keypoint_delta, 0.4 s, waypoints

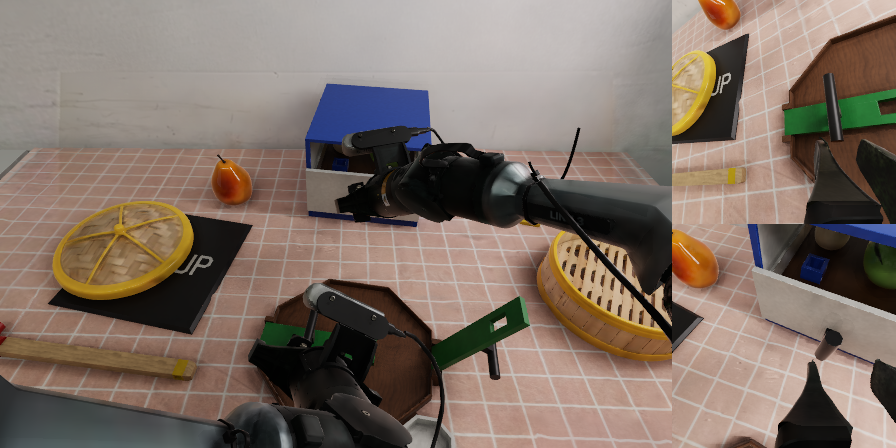R 61 395 491, -19 69 70, 96 -2 28, 44. L -30 437 250, -22 66 72, 87 47 -17, 27. Camera 510, 1 67 74, 100 -1 0

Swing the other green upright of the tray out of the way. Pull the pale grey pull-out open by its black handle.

R501494509487491503495494507 L500500500496498501504502499
